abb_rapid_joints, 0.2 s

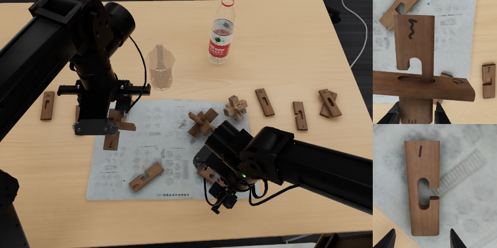R joints 46 83 49 -46 2 -4, 182 -125 34, 8 10 -99, 75 -66 0, 45. L joints -28 110 114 -93 4 157, 308 123 176, -7 -7 -100, 9 99 -7, 28. Camera -1 4 704, 46 -5 -88, -5 -100 3
T_ROB_R: MoveAbsJ [46.4,83.0,48.6,-46.2,2.2,-4.4], vmax, fine, tool0;
T_ROB_R: g_MoveTo 45.0;
T_ROB_L: MoveAbsJ [-28.0,110.3,113.6,-92.5,4.4,157.0], vmax, fine, tool0;
T_ROB_L: g_MoveTo 27.9;

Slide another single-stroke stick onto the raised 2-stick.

T_ROB_R: MoveAbsJ [46.3,83.4,47.0,-43.9,2.2,-4.9], vmax, fine, tool0;
T_ROB_R: g_MoveTo 45.7;
T_ROB_L: g_MoveTo 0.4;
